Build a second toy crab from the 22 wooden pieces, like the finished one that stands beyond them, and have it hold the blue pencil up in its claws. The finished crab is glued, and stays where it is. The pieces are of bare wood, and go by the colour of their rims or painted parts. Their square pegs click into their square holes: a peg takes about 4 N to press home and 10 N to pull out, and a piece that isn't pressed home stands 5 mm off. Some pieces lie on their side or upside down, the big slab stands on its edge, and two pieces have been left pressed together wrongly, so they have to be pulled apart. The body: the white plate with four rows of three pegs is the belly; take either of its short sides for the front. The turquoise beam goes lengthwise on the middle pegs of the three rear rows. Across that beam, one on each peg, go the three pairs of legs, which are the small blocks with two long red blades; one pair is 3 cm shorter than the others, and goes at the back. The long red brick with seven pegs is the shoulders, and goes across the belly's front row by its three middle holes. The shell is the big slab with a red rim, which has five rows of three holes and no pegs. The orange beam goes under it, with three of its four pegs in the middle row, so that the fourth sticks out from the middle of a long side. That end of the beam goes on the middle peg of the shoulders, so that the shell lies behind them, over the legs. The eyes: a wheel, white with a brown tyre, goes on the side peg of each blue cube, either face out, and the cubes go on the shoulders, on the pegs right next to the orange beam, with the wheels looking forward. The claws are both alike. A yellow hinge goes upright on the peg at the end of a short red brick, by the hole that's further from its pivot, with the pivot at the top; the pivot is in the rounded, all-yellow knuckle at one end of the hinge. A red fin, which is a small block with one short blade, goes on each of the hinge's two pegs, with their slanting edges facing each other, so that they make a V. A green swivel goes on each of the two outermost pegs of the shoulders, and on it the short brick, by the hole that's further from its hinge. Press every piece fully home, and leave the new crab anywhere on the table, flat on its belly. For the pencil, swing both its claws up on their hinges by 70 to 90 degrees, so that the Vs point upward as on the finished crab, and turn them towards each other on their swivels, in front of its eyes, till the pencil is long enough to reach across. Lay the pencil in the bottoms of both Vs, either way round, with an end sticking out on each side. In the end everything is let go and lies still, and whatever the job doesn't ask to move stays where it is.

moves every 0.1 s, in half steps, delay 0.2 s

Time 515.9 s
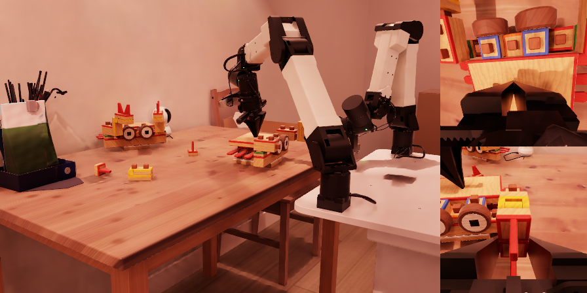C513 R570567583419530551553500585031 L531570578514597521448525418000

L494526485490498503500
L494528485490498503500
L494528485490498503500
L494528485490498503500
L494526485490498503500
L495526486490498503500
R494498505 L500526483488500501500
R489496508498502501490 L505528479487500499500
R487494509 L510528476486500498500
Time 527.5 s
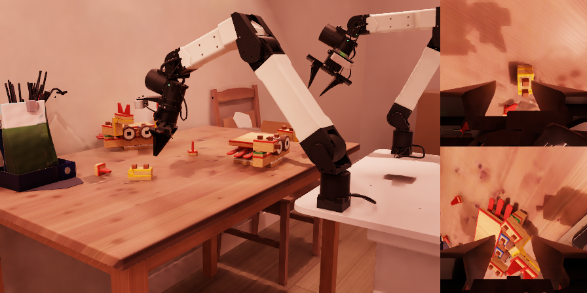C513 R581537611445583502582555487046 L457575533468595501500501400053

R500488534499524516500 L463524483497492507500
R500488534498524514500 L479506488498494504500
R504490546495532516500 L490494497
R507490557494538519500 L496496501
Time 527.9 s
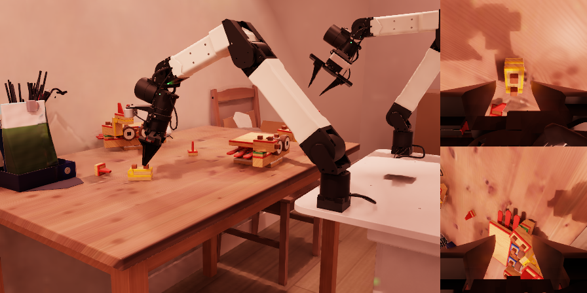C513 R583537617440580508576560474046 L451579530466594498504499400053

R508490559496540518500
R507490557497538517500
R505492551498534514500
R506492545501530512500
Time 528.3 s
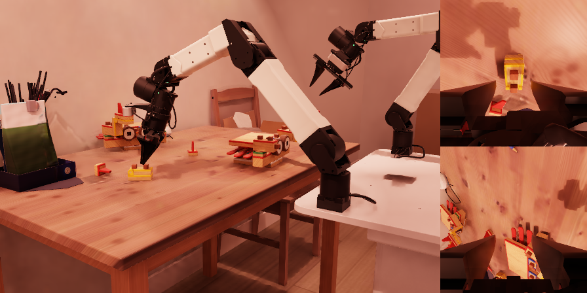C513 R586537625438576519563563455046 L451578530466594498504499400053

R505494538501524509500
R503494532503520508500
R501494529503516508500
R502494526505514506500
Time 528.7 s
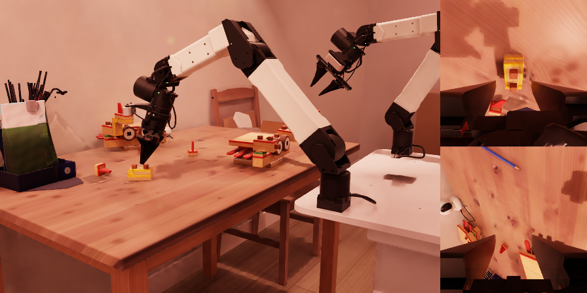C513 R588538632438574528552564443046 L450578530465594498504499400053

R500494524505514506500
R500494524505514506500
R502494526505514506500
R500492520505510506500
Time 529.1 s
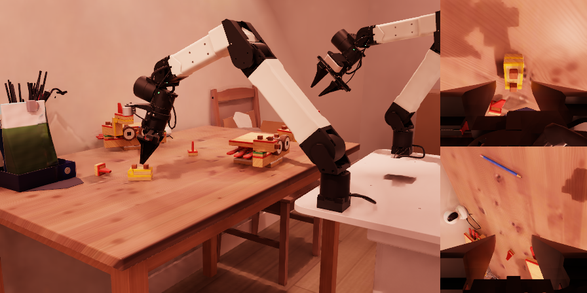C513 R589539635439573532547565440046 L450578530465594498504499400053

R498490514504506505500
R497490510505504504500
R497490510505504504500
R497488510505504504500
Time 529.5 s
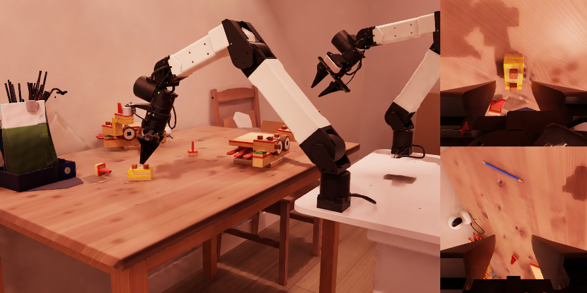C513 R589540636440573533544565438046 L450578530465594498504499400053

R496488508505502504500
R496490505
R498494504
R500496503
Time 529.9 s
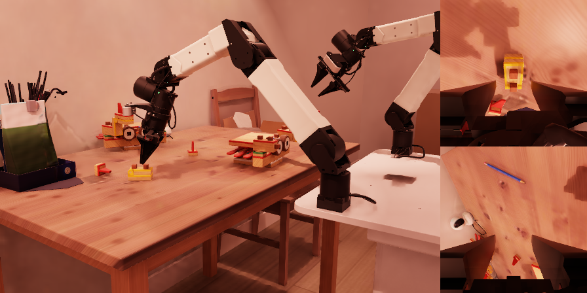C513 R589539637440572535543566439046 L450578530465594498504499400053

hold
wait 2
L493524500
L486546501
L483548500
